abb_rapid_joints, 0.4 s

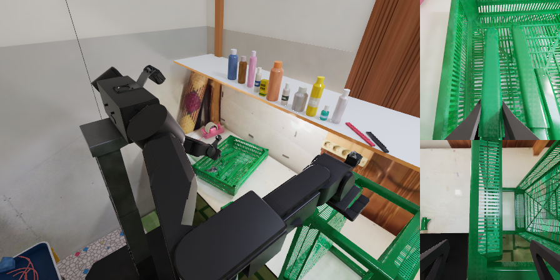R joints 62 75 -70 -101 -85 4 69, 313 -565 439, 50 0 -86, 0 -100 0, 99. L joints 28 -15 -65 79 56 66 -18, 474 116 78, 69 15 -71, 21 -98 0, 21. Camera -181 -690 900, 49 66 -56, 80 -59 0
T_ROB_R: MoveAbsJ [61.7,75.0,-70.3,-101.1,-85.0,3.6,68.6], vmax, fine, tool0;
T_ROB_R: g_MoveTo 98.9;
T_ROB_L: MoveAbsJ [27.8,-14.7,-65.5,78.6,56.3,66.1,-18.3], vmax, fine, tool0;
T_ROB_L: g_MoveTo 20.6;

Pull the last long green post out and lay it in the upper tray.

T_ROB_R: MoveAbsJ [61.7,75.2,-70.4,-100.7,-85.3,4.2,68.4], vmax, fine, tool0;
T_ROB_R: g_MoveTo 99.8;
T_ROB_L: MoveAbsJ [27.7,-14.3,-65.6,78.2,56.6,66.1,-18.3], vmax, fine, tool0;
T_ROB_L: g_MoveTo 0.0;
